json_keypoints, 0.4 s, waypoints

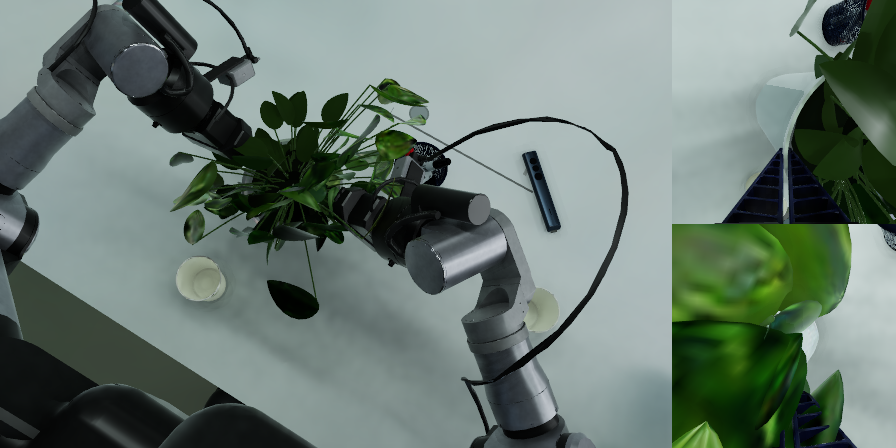R 389 106 161, 9 64 -77, 0 -77 -64, 8. L 388 259 172, 9 -47 -88, -1 -88 47, 7. Camera 199 -11 1032, 20 12 -97, 52 -86 0
{"right": {"points": [377.6, 29.9, 252.4, 388.7, 117.1, 169.5, 388.8, 95.7, 151.7]}, "left": {"points": [377.2, 315.3, 277.3, 388.4, 247.4, 178.1, 388.6, 271.0, 165.6]}}

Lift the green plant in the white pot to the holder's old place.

{"right": {"points": [391.5, 49.5, 239.6, 402.8, 134.4, 155.0, 403.0, 119.2, 142.0]}, "left": {"points": [391.0, 334.6, 260.9, 401.8, 269.7, 160.1, 401.7, 287.3, 150.7]}}
